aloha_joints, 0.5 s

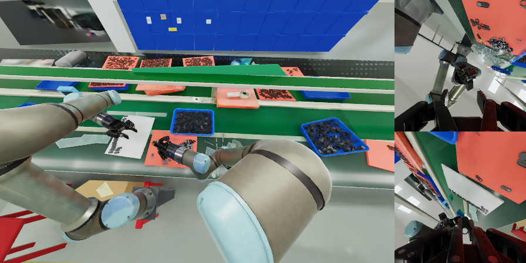R joints 126 -65 138 -230 -63 -51, 300 225 187, 40 85 -35, -79 12 -60, 13. L joints 109 -60 95 -36 -136 156, 347 361 219, -42 -91 -1, 82 -38 -42, 55. Camera 95 -11 773, 44 1 -90, 2 -100 0
[1.897, -1.042, 1.660, -0.621, -2.375, 2.719, 0.63, 2.195, -1.132, 2.402, -4.019, -1.099, -0.884, 0.15]

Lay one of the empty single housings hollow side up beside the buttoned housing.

[1.897, -1.042, 1.660, -0.621, -2.375, 2.719, 0.63, 2.174, -0.937, 2.366, -4.470, -1.042, -1.060, 0.14]
